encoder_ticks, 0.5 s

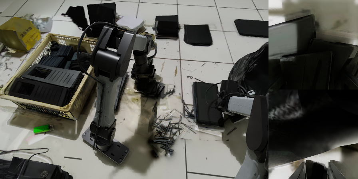R joints 19 121 66 -7 43 52, 452 -199 13, 54 -54 -64, -70 -71 0, 28. L joints 9 114 76 -51 11 -9, 361 258 22, 4 -18 -98, 32 -93 18, 66. Camera -122 6 717, 48 32 -82, 55 -84 0
2260,3420,2798,1965,2539,2640,28,2154,3347,2912,1468,2169,1942,66

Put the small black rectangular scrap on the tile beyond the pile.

2259,3427,2804,1954,2535,2641,11,2155,3351,2898,1477,2178,1943,49
